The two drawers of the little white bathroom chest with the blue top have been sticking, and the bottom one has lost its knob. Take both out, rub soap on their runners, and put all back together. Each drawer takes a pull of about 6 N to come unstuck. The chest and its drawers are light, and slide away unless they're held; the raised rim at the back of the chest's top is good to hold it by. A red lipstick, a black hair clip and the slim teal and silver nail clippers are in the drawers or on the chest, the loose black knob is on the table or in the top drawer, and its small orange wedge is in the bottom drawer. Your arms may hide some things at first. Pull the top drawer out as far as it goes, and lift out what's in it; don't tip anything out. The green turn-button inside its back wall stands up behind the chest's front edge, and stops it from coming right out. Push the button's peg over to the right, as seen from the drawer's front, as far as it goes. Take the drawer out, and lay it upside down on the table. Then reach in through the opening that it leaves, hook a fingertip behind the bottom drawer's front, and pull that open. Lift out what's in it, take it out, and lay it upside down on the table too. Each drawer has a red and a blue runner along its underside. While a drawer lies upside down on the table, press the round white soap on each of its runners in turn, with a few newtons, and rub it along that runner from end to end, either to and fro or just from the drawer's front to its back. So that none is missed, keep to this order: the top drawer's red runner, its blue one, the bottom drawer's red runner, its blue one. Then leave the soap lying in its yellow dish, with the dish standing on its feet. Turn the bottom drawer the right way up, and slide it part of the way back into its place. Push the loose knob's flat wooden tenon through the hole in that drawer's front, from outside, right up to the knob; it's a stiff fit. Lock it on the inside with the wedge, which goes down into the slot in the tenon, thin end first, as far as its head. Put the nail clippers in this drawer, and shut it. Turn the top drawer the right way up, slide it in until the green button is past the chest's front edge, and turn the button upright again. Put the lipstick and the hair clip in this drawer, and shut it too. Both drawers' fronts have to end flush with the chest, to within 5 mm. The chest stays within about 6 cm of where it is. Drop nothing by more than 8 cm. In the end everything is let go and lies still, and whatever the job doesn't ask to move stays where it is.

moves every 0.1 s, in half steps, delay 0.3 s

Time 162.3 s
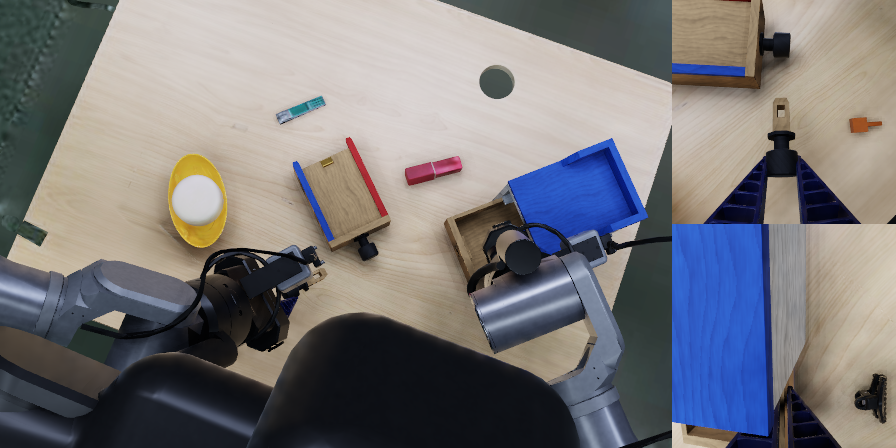C580 R559794288513595527535521409008e574716209 L492790279551582526547498412023e403696274

L557504515507506488500
L571502515509506486500
L540504510506504492500
L540504508504504492500
L555504513506506490500
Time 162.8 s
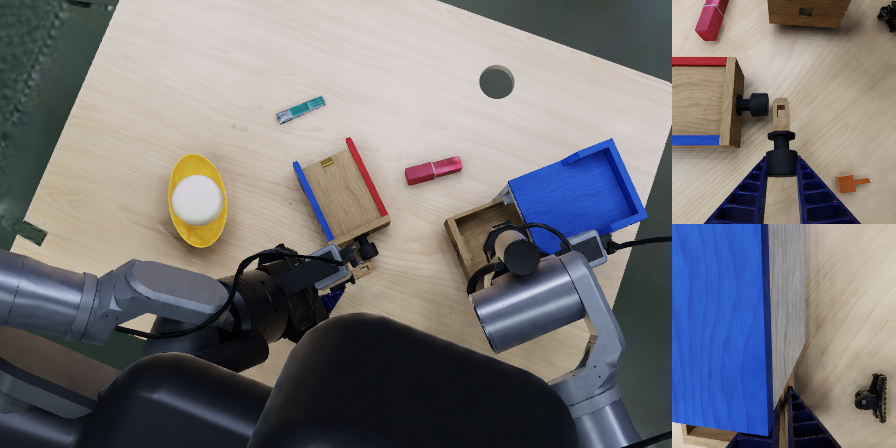C580 R559794288513595527535521409008e575715210 L507791282561574527543498410023e410702273

L563502513507506488500
L539504512504504492500e521520483
L528514507504502494500e517520479
L524522505502500494500
L520522505
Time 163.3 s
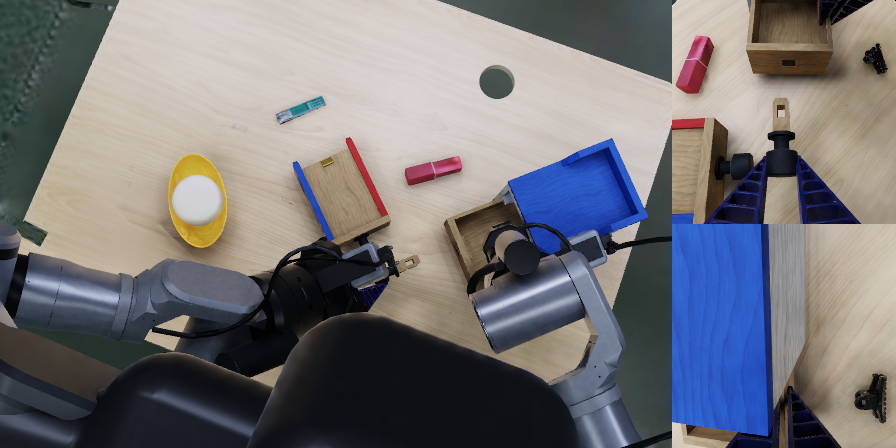C580 R559794288513595527535521409008e575715210 L520791285569567528538500407023e417708271

L516518507502502498500
L516512505
L512512505500500498500
L510510502500500496500
L510510502
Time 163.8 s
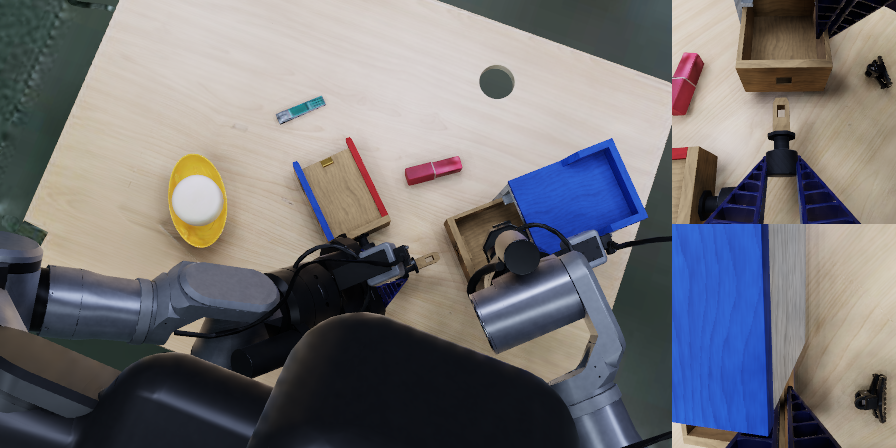C580 R559794288513595527535521409008e575715210 L525795286571564528537500407023e421711268

L508512500502502500500
L508508502
L504504502
hold
hold
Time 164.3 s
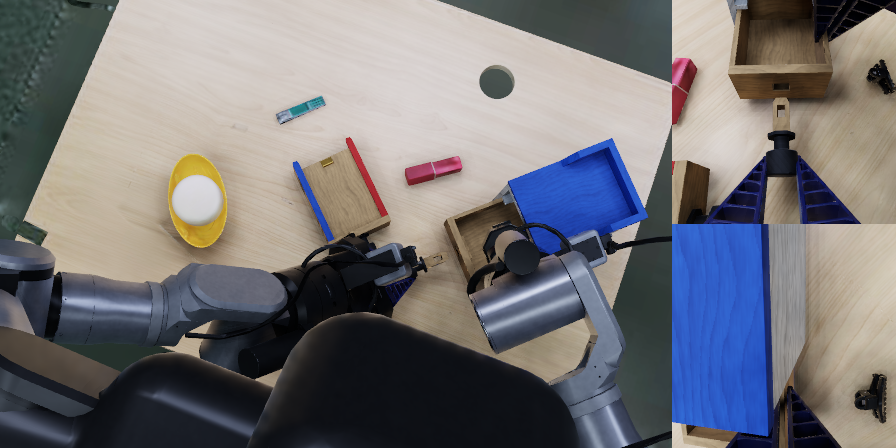C580 R559794288513595527535521409008e575715210 L528797286573563528536500407023e424713267

hold
L510502502500500496500
L520504507
L518506507
L518502507
L518502507
L518500507
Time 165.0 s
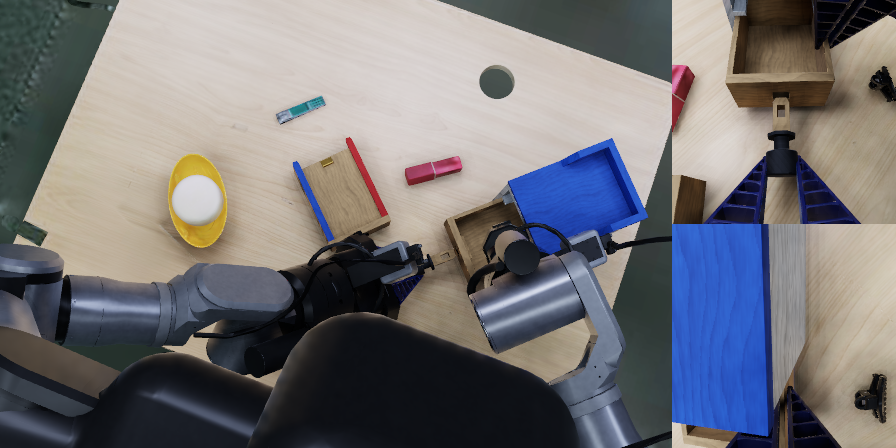C580 R559794288513595527535521409008e575715210 L531798288574561528536500407023e426714266

L518500507
L518500507
L518498507
L518498507
L520498507
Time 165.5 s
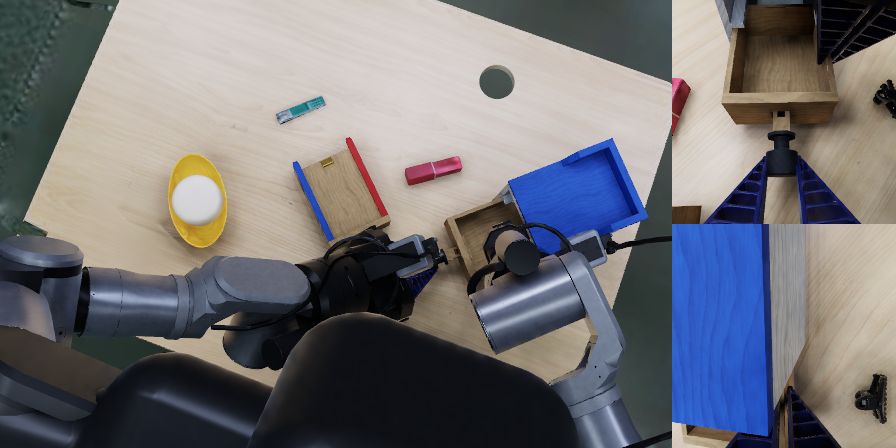C580 R559794288513595527535521409008e575715210 L536798289574561528536500407023e431714268

L518500507
L510500504
L504500502
R498500500500500500517 L504500502500502498514
R498500500500500500517 L502500502500502498513
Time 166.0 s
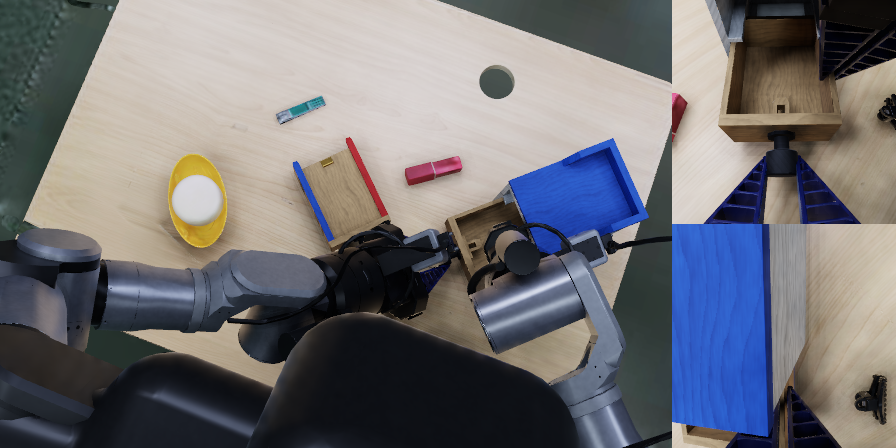C580 R559794288514595527535521409008e575715210 L539798291574561528536500407023e434715269

R498500500500500500510 L500500500500500500507
hold
hold
hold
R496466492 L482474491
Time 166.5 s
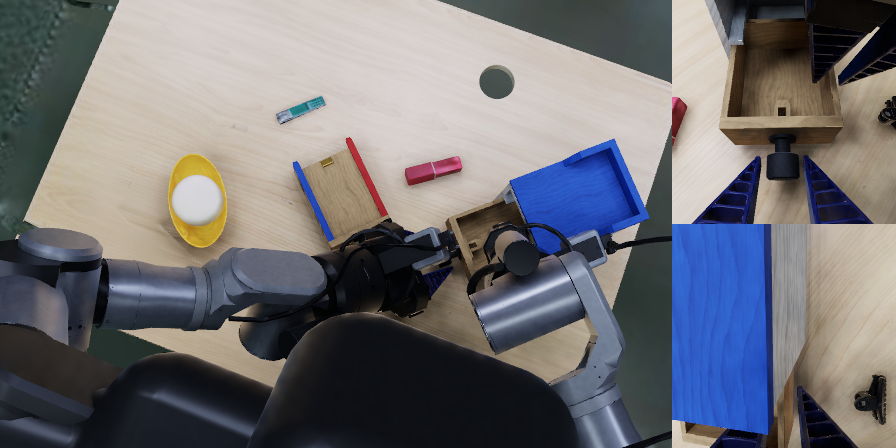C580 R559794288513595527535521409023e575715209 L540798291574561528535500406035e433714270

R491434482 L463450486
R494452492 L475464489
R500486500 L496488490
R504500498 L500500496
L498502498
hold
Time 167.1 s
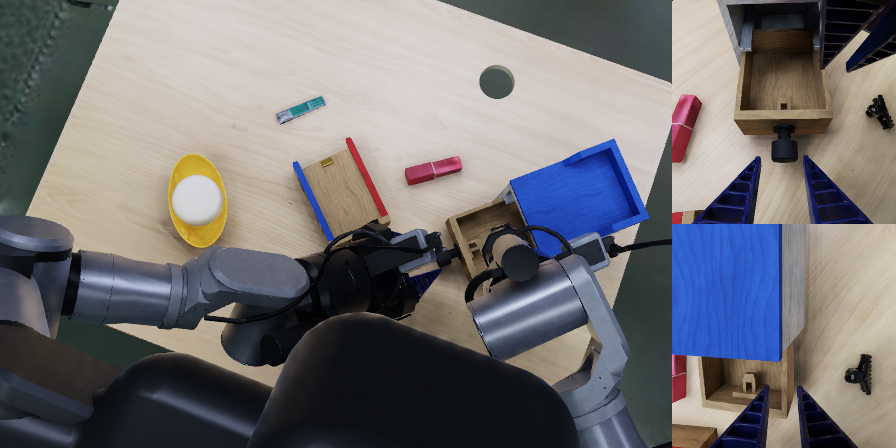C580 R557786285513595527536521409023e576715208 L535791289575561528535500406035e428712272

hold
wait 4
R502498494502484496500 L490504496490488504500
R507496486504470490500 L481506489478478509500
R503498482505464488500 L481504483472476509500
R503498484507462488500 L483500489474476507500
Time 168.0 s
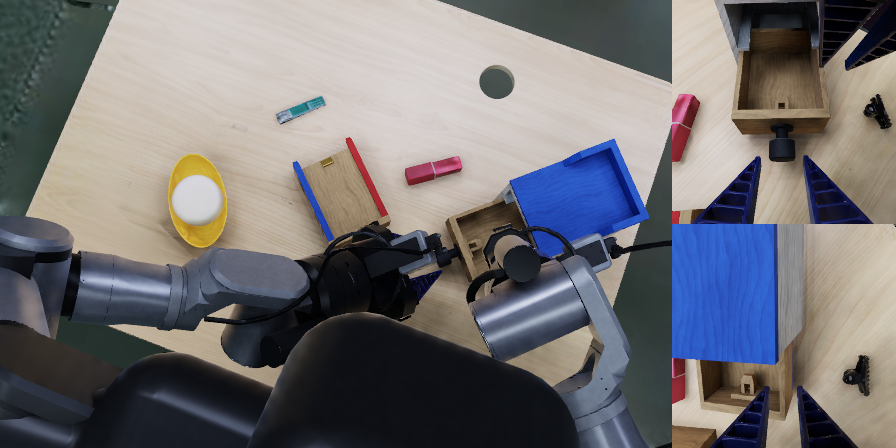C580 R559786285514595529540521411023e578714207 L534792289572563529539497408035e428712272

R505498484507462488500 L482502491474476509500
R503498482507464488500 L482500493474476509500
R503498482507464488500 L482498493476476507500
R503498482507462488500 L482502491476474509500
R503498482507462488500 L480502491474474509500
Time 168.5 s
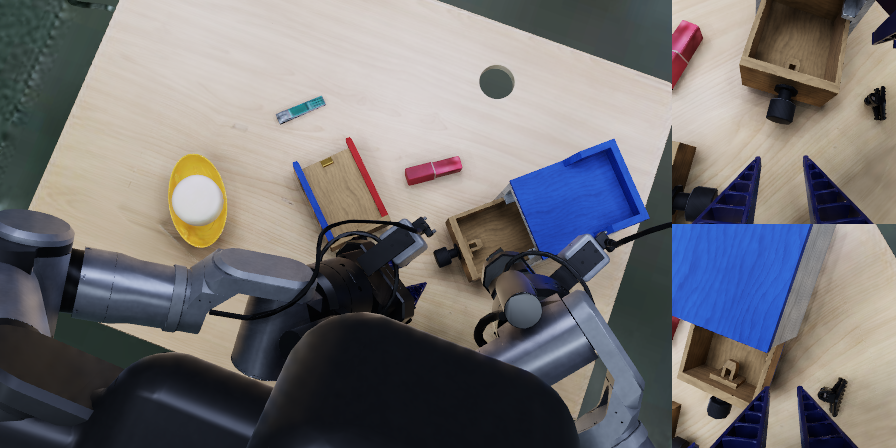C580 R560785281513591538569520431023e586710201 L528794284560576525560479423035e428711274

R503498482504464490500 L485500489474476507500
R503498482505464488500 L484500493476476507500e502504492
R503496482507462488500e521476475 L482502493476474509500e502506490
R501498480506462490500e521474473 L483502487474474509495
R505498480507464488500 L485502489474474509495
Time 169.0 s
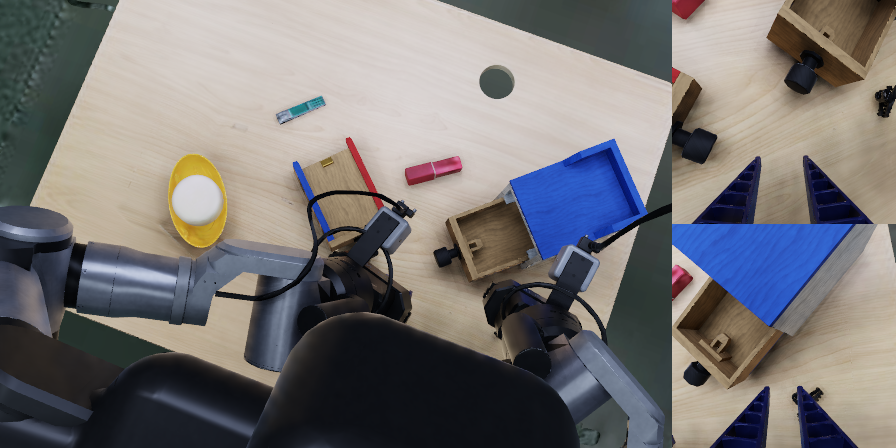C580 R562784276507588548592513463023e595702194 L522795280546587517579468448035e428711274

R503498482507464488505 L484502491474474509500
R501500482505464488505 L482504491474474507500
R505498482505464488500 L480504493474474509500
R503496482507462488500 L478506491473474511500
R502498492504478494500 L480506493476474509500
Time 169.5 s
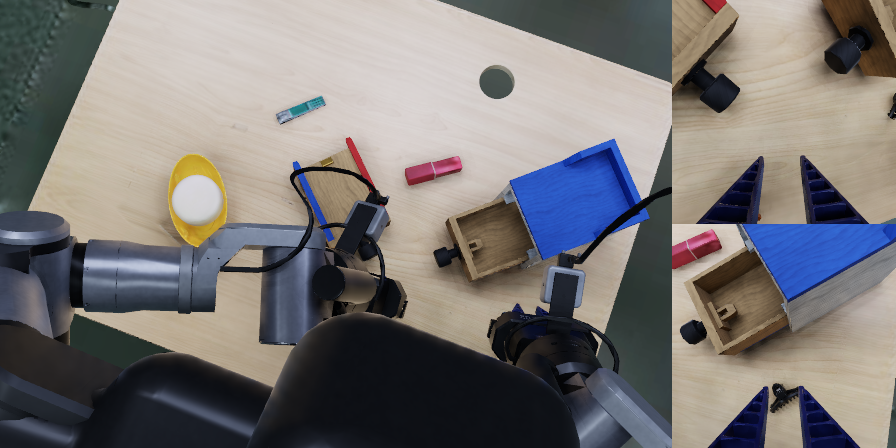C580 R563784272500585553600505493027e600696190 L518796276538593504590465474031e429712273

R498502496 L482504493474474509500
L478506491474474509500
L480506493476474509500e501506488
L479506489473474511500
L481504489472474509500
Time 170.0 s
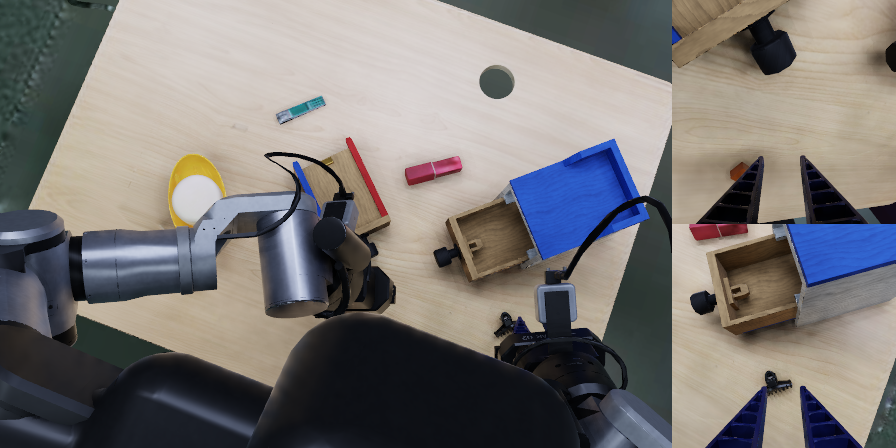C580 R564783270495583555600500509027e604691189 L511797272529595486596471507031e429712273

L480506491474474509500
L478508491473472511500
L488504495484484507500
L490504498488486505500
L490502494484484505500
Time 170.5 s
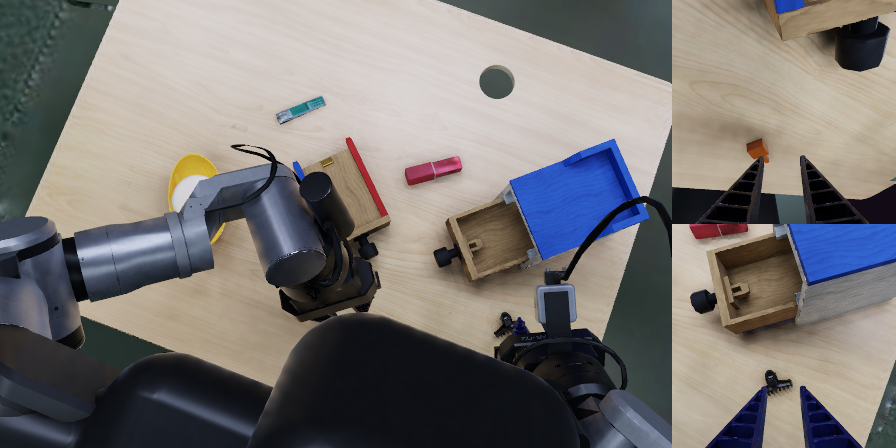C580 R564783270495583555600500509027e604691189 L507798269527592470593484533031e429712272

L486504495484484505500
L488504495484484505500
L488504493484484507500
L488504493486484507500
L492502496488488503500
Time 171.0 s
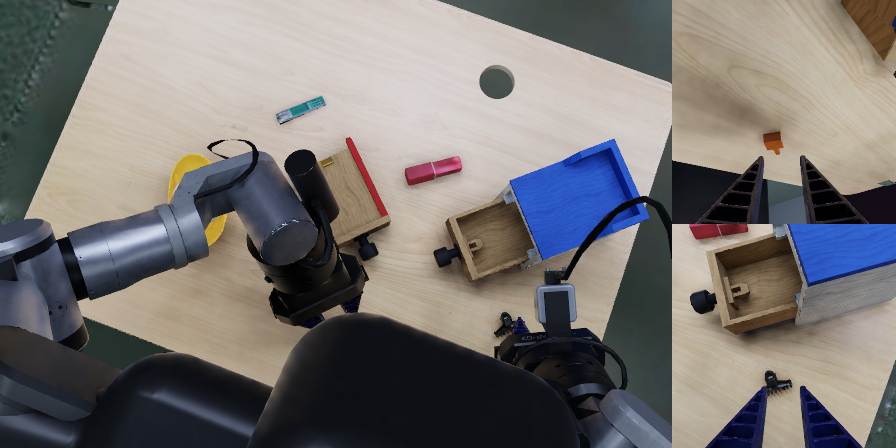C580 R564783270495583555600500509027e604691189 L504799267527588461589493546031e429713271

L496502500494494502500
hold
hold
hold
hold
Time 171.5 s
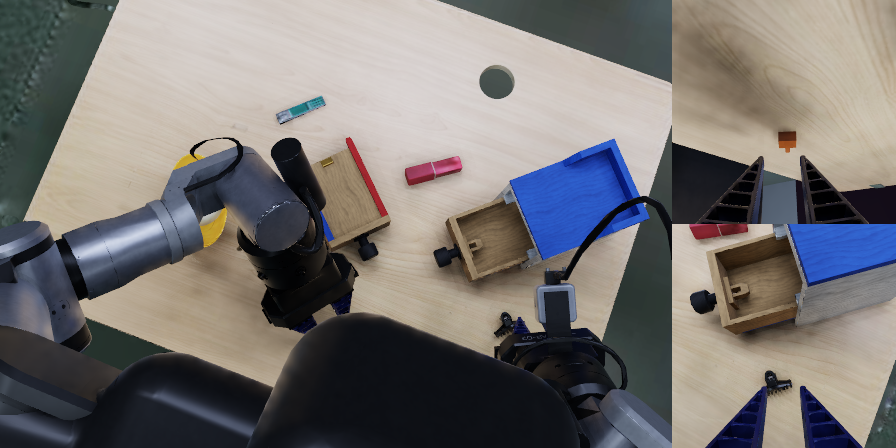C580 R564783270495583555600500509027e604691189 L502799266527586456585500553031e430713271

L504504504
L508508504
L510516498
L510522492
L507524488
L506522490
L502512494500500500494
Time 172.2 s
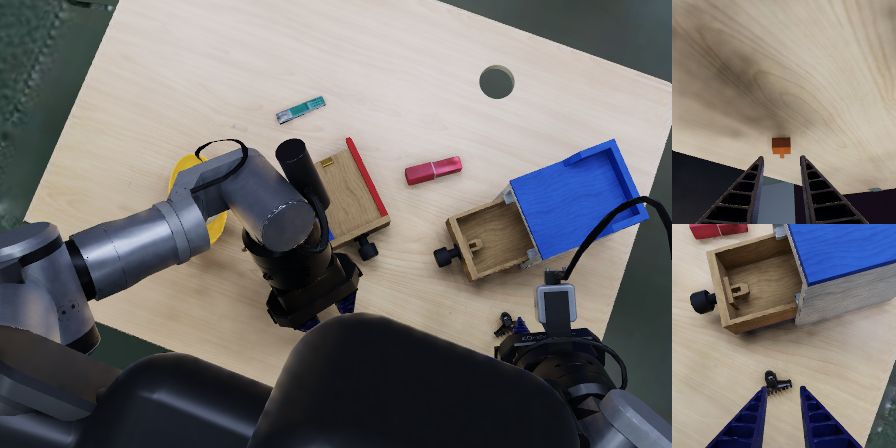C580 R564783270495583555600500509027e604691189 L504803265527586456585500553031e432714270

L500504500500500500494
L500500502502500500487
L500500502502500500487
L500500500500500500488
L498502500500500500491
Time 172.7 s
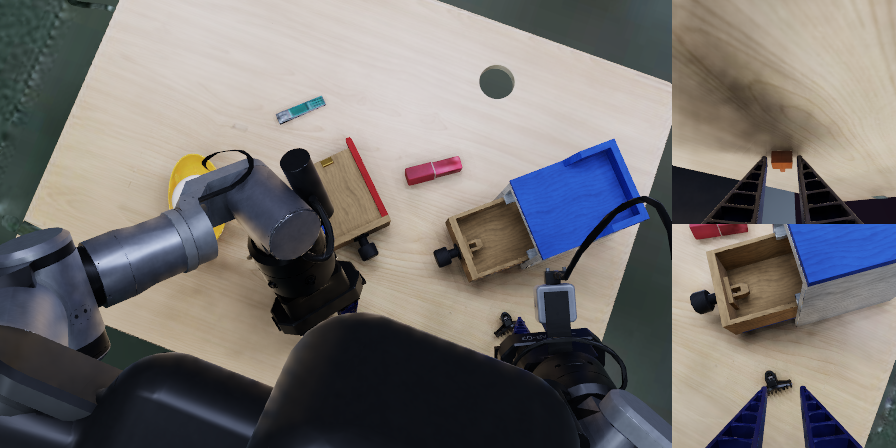C580 R564783270495583555600500509027e604691189 L504805264527586456584500554021e434715269

L498502500500500500494
L498500500500500500494
L498472500500500500504
L498446500
L514456511512512495500
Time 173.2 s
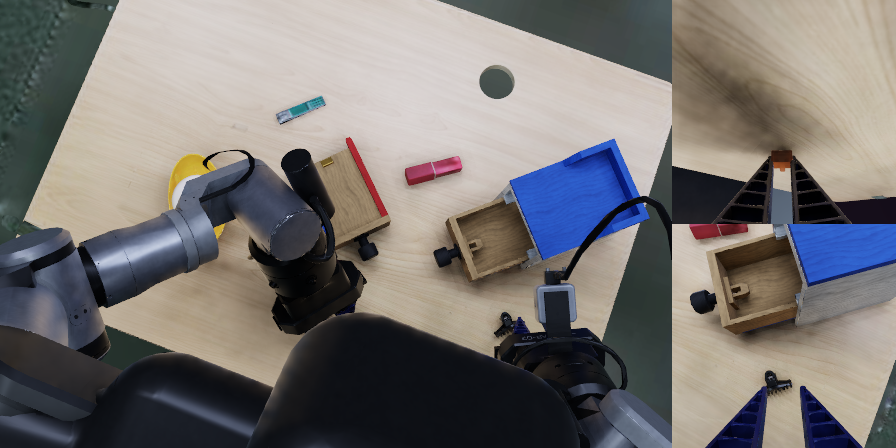C580 R564783270495583555600500509027e604691189 L505805264527586457584500554015e433714270

L525476519525522489500
L531482520529526489500
L529484519529526489500
L531484520529526489500
L529484519529526489500
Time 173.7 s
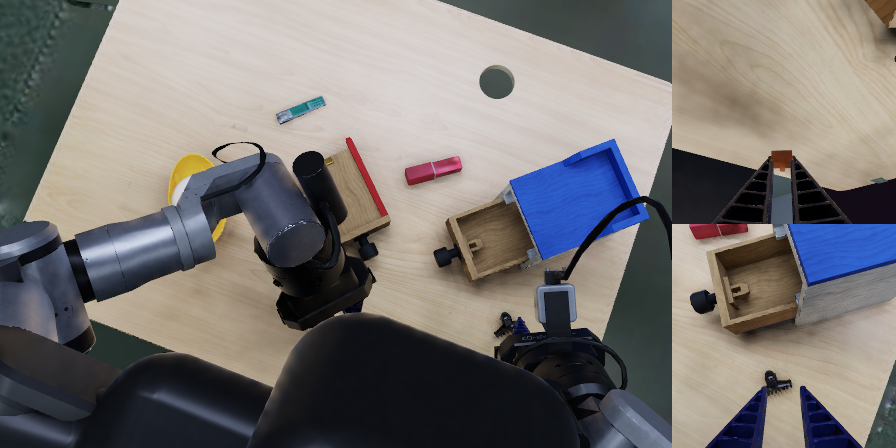C580 R564783270495583555600500509027e604691189 L508796267526590465590490542015e431713271

L529482519527526489500
L527484519527526489500
L529484521529526489500e508502500
L529484519528526491500e508502498
L531482514527526489500
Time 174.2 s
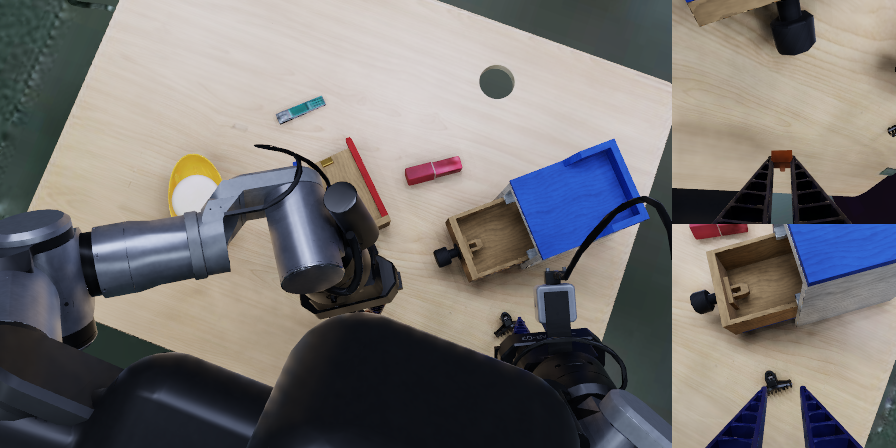C580 R564783270495583555600500509027e604691189 L515793272529594483595474516015e433712274

L531482516527526489500
L529482517527526489500
L529484519528526491500
L527484519528526491500
L531482516527526489500
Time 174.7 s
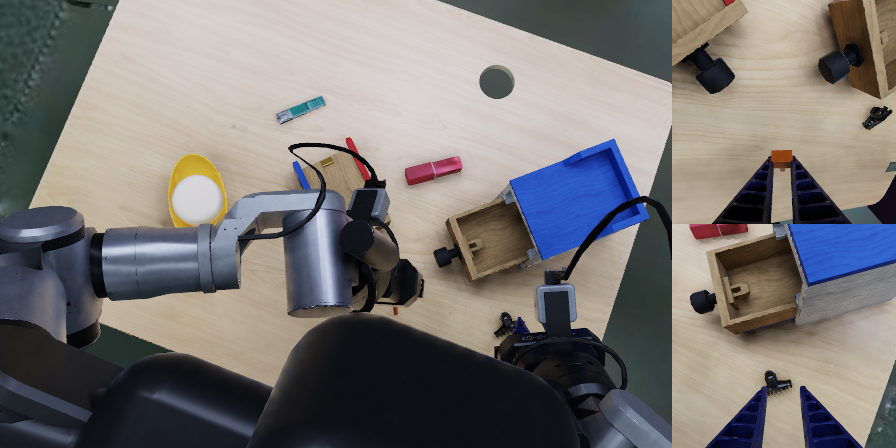C580 R564783270495583555600500509027e604691189 L523789278535594500592465485015e434712275

L529484517527526489500
L527484519527526489500
L527484519528524491500
L529484517528524491500e500502498
L531484514527526489500
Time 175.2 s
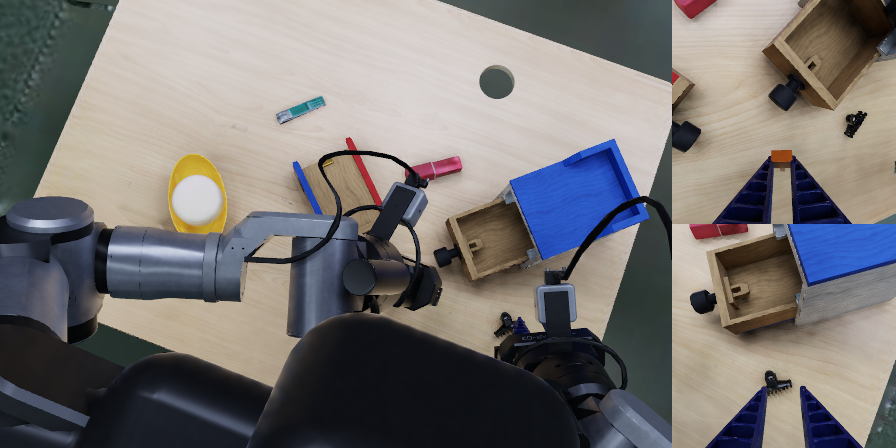C580 R564783270495583555600500509027e604691189 L531784284546587516581466452015e435711277

L529484513527526489500
L525488517526526491500
L525488519526524491500
L523492519528524491500
L523494517528526491500
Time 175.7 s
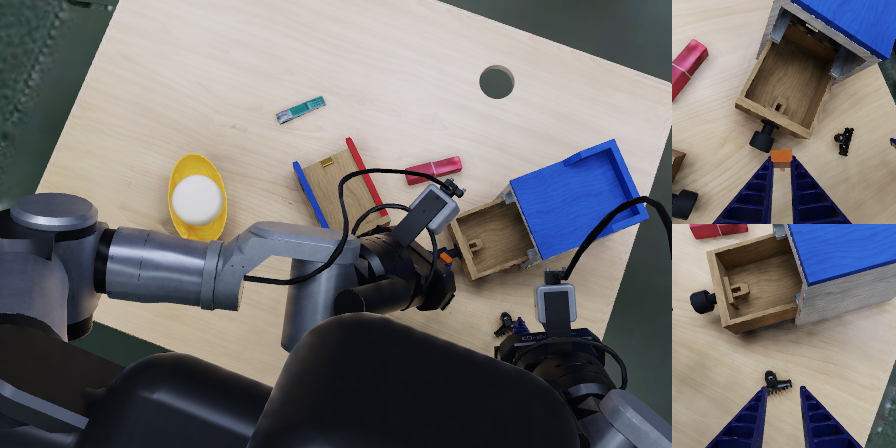C580 R564783270495583555600500509027e604691189 L539780288558578524566473429015e435711278

L519502517528526493500
L519506515528524493500
L514518509522522493500
L510526504518518495500
L504528502514512497500e501514478
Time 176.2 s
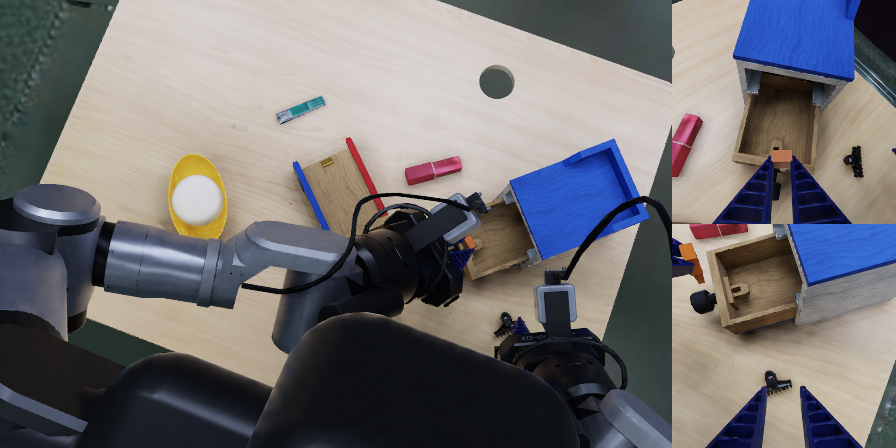C580 R564783270495583555600500509027e604691189 L545779293570565529545490411015e435710278

L504518498508508496500
L502514502
L502514502
L504514500502502500500
L504514500
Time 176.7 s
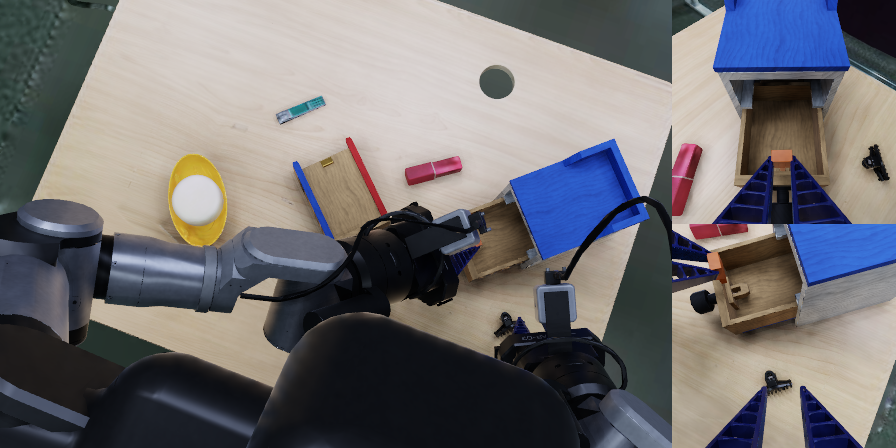C580 R564783270495583555600500509027e604691189 L547784294576559528536499407015e435712276

L502514500
L500510500
hold
hold
hold
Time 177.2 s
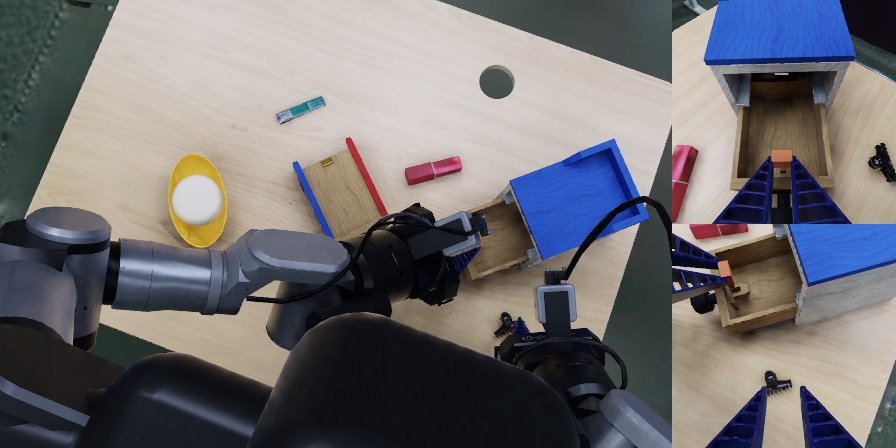C580 R564783270495583555600500509027e604691189 L548787294576559528535500406015e437713274

L502504500502500496500
L502510500504500494500
L498516500
L498514502
L500510502
L500510500
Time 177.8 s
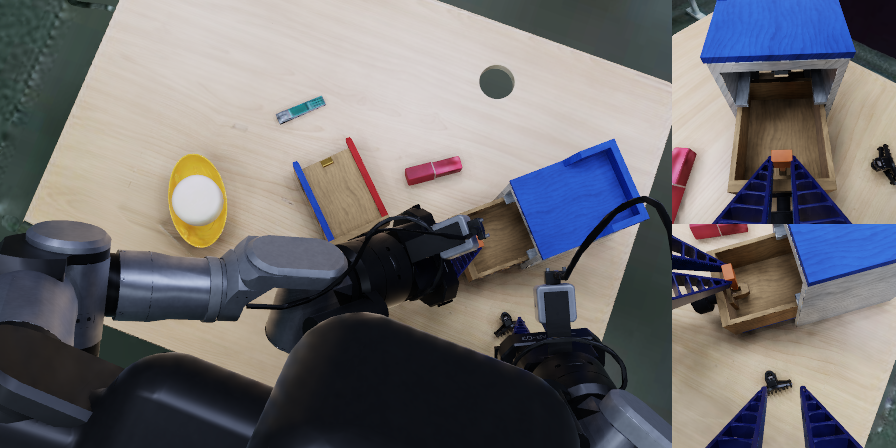C580 R564783270495583555600500509027e604691189 L548788294577556529535501406015e437715271

L500506500
hold
hold
hold
L500506500498500506500
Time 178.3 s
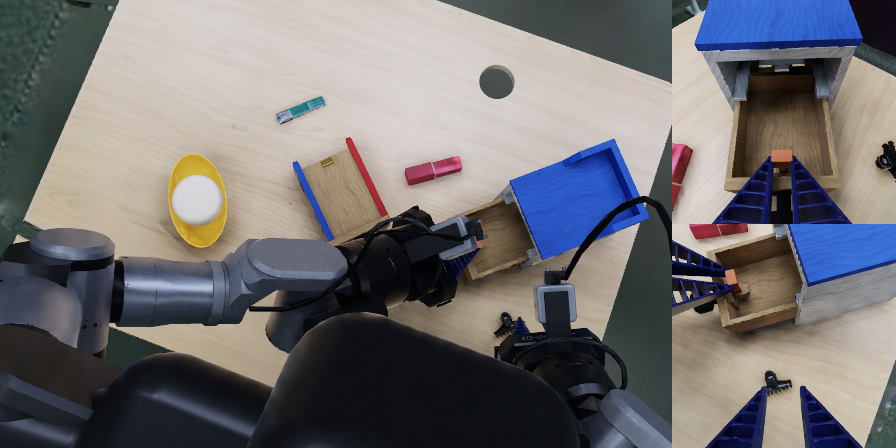C580 R564783270495583555600500509027e604691189 L549790294577556529535501406015e439715271

L500510502496500510500
L504508502497502512500
L500510502497502514500
L502504502498502508514
L502500502500502502510
L498500502502502500505
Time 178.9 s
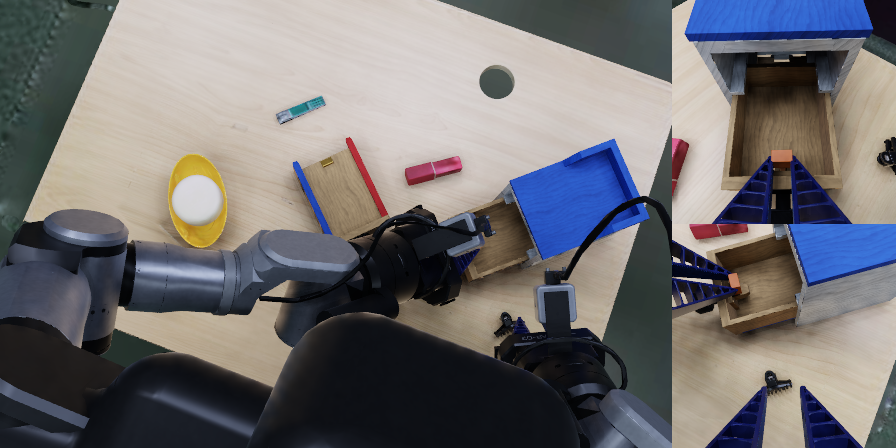C580 R564783270495583555600500509027e604691189 L549793294572564527535500406015e441713274

hold
hold
hold
L476482493
L455462484
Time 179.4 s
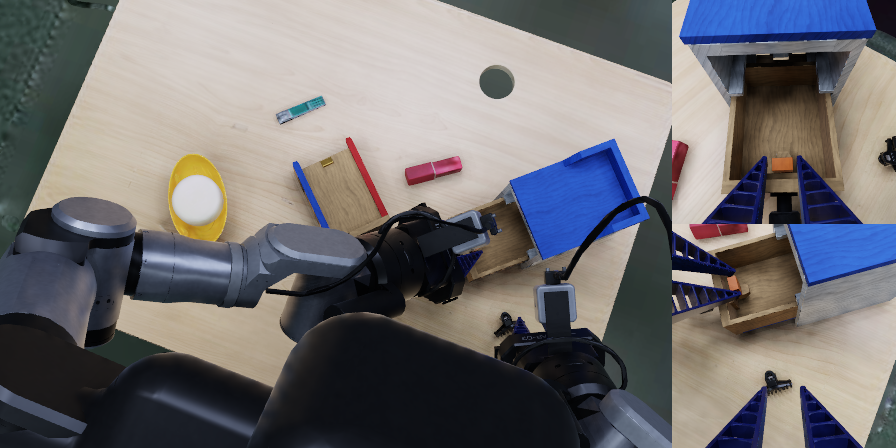C580 R564783270495583555600500509027e604691189 L549792295572564527534500406025e441712277

L473472483
L497490488
L502498496
hold
hold
Le493514476
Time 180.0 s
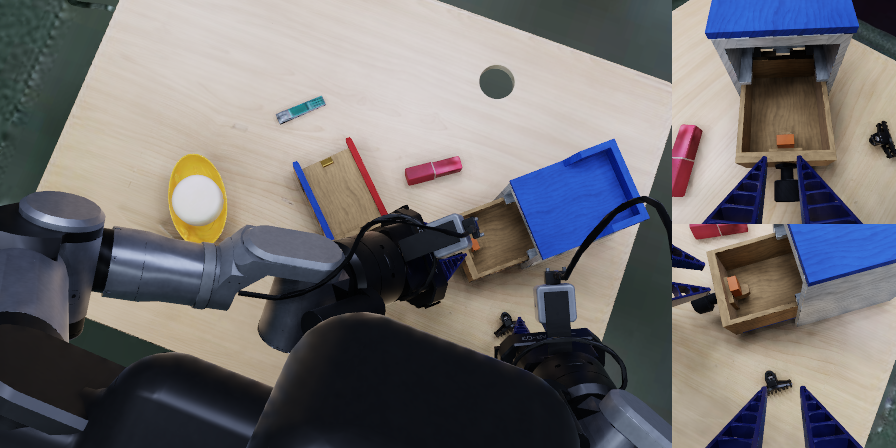C580 R564783270495583555600500509027e604691189 L543788293572564527534502406025e435712274

Le489526447
Le491530435
Le497526434
Le501524434
Le507520432
Le513518433
hold
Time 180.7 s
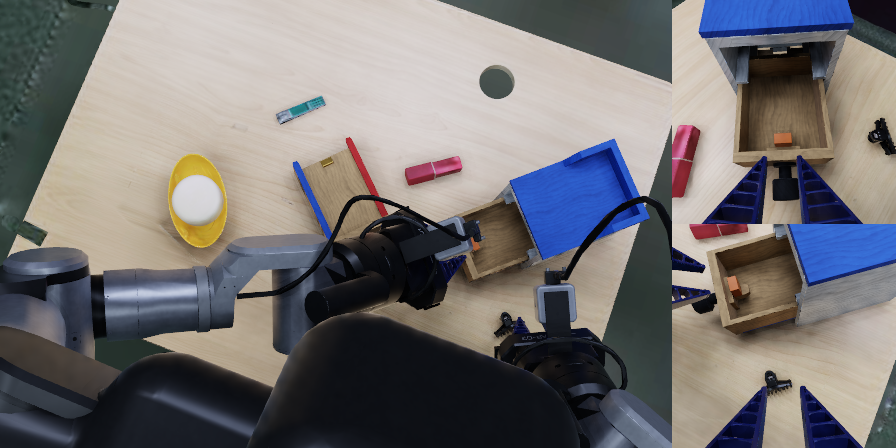C580 R564783270495583555600500509027e604691189 L543788292572565526533502406025e434717263

hold
hold
hold
hold
R508472500496496498500 L475498517498498504500
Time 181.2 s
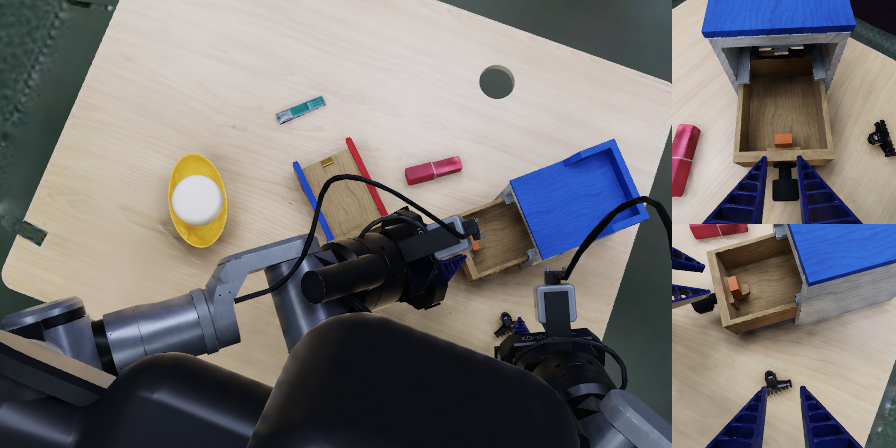C580 R564783270495583555600500509027e605689190 L543788293572564527534501406025e434719255

R518446499490494498500 L450498534496498508500
R518432505490492500500 L440498547498498510500
R510458506496494500500 L469496529
R519466517498494498500 L467496528500500504500
R531460520494494500500 L450496536498500508500
R541448532496492498500 L438496547500498510500
R523468521 L471494527
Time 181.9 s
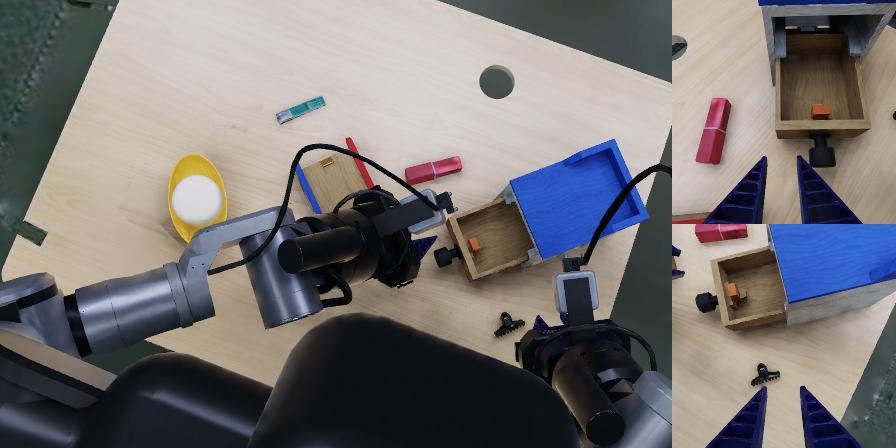C580 R568772269493588547599500515027e611680194 L532787299568569525536499407025e428716260

R522480533502496500500 L467498526500500506500
R530484543502494502500 L450496536498500508500
R545478556504492500500 L438496549498498510500
R528486533 L467496528
R526492537504498498500 L467496528500500506500
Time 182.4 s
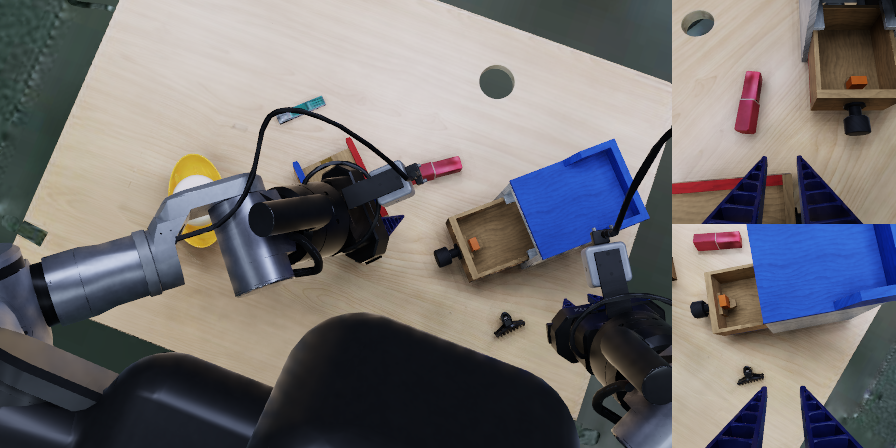C580 R576765277490588546598501521027e616671199 L519787308562575524537499407025e421711267

R528496547504494502500 L452498536498500508500
R537494560506494502500 L438498549500500510500
R524498535e498508510 L462498530
R522498535504496500500e497510512 L466504532500498506500
R528498547504494502500 L456508540498498508500
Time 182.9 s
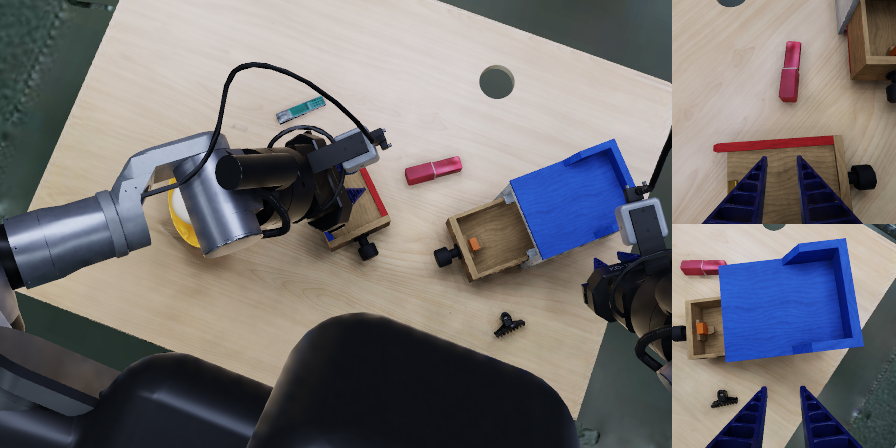C580 R585762290487586548596500526027e617668205 L506786317557579522538499407025e415704275

R539492560506496500500 L441512555497498512500
R529510553508494502500 L451522554498498510500
R522528547510492504500 L457530558500498510500
R518536537510494504500 L459532552498498510500
R513522525506498502500 L474518537498498506500
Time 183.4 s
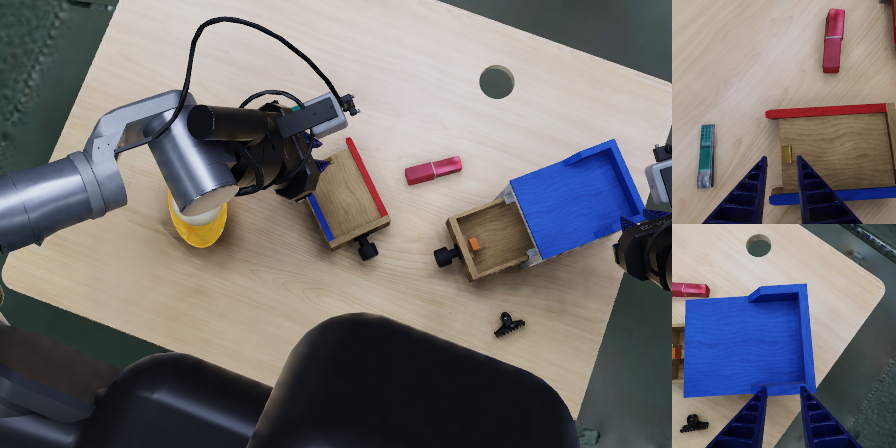C580 R591761302483584552595500532027e616670209 L497789327552583521539499408025e414700280

R506510506 L483516529500498506500
L485518527
L483518525498500504500
R496500500 L483516523
L489510519500498504500
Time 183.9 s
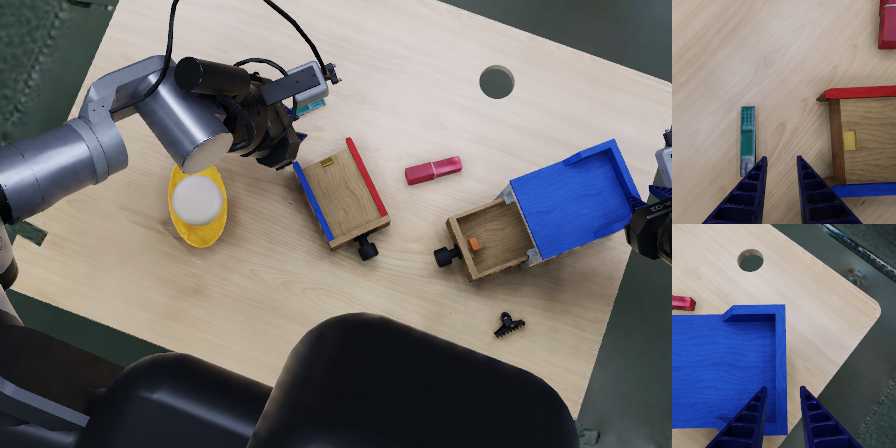C580 R594766307480581555594500535027e614674213 L490795336546587519540499408025e418698285

L491508516
L493508514
L489508514500500504500
L491508514
L493506512
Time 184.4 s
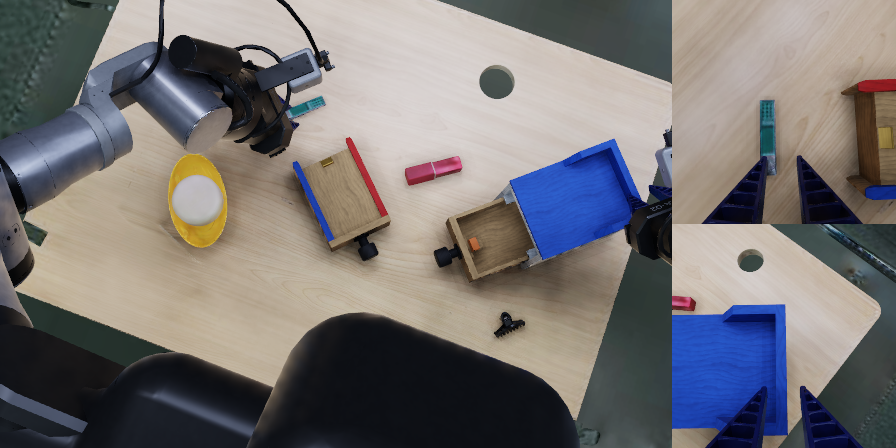C580 R594766307480581555594500535027e614674213 L488798340545588519540499408025e421698287

L494504508
L498500506
L502500504
L502500504
hold
